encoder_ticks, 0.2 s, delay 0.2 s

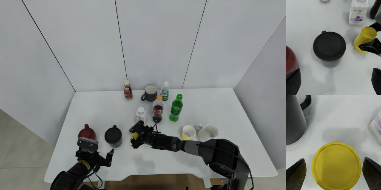R joints 62 113 -72 -35 19 45, 279 107 57, 46 45 -77, 71 -71 1, 75. L joints -23 26 -34 6 54 -7, 161 257 194, 70 -22 -68, -29 -96 0, 93. Camera -63 68 844, 63 0 -78, -2 -100 -2
2755,3334,1226,1647,2260,2562,75,1787,2338,1658,2111,2666,1970,93

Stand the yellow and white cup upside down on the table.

2771,3244,1272,1689,2306,2524,76,1786,2339,1658,2111,2666,1969,94
